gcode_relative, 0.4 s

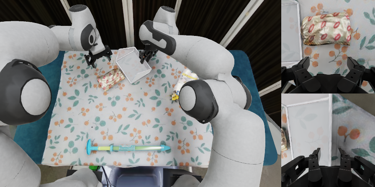R 696 -13 36, -21 27 -94, 57 -75 -35, 40. L 624 235 87, -12 -8 -99, -57 82 0, 84. Camera 151 -12 834, 37 2 -93, 6 -100 1

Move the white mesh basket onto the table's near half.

T1 G91 G1 X-0.6 Y0.9 Z-0.3 A-0.1 B0.4 C0.1 S0.1
T2 G91 G1 X0.0 Y0.0 Z0.0 A0.0 B0.0 C0.0 S83.8
